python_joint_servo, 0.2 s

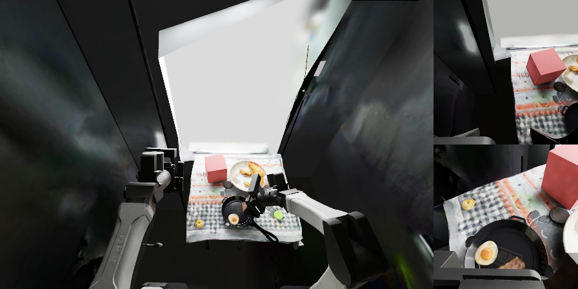R joints 14 99 56 -15 -42 -40, 335 -66 62, 21 75 -63, 94 -34 -10, 45. L joints -1 72 72 -41 1 1, 336 244 247, 75 -2 -66, -3 -100 -1, 74. Camera -47 64 853, 70 1 -72, 2 -100 0
right.servo_j([0.252, 1.733, 0.985, -0.262, -0.742, -0.699])
right.gripper.move(0.045)
left.servo_j([-0.017, 1.251, 1.254, -0.722, 0.014, 0.019])
left.gripper.move(0.074)

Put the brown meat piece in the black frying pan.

right.servo_j([0.245, 1.751, 0.956, -0.237, -0.764, -0.718])
right.gripper.move(0.039)
